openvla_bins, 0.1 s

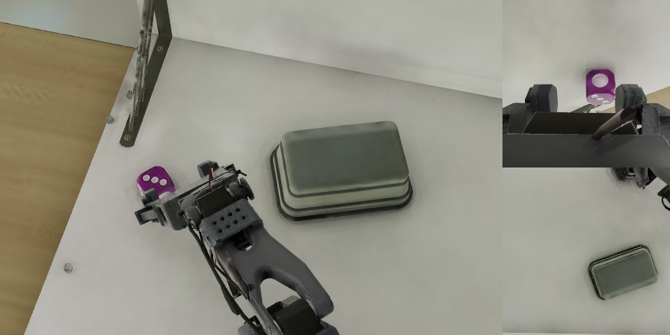R -83 28 892, -26 -3 96, -87 44 -22, 58. Camera 852, -1 -48 -88

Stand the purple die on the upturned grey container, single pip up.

128 129 129 128 128 128 154
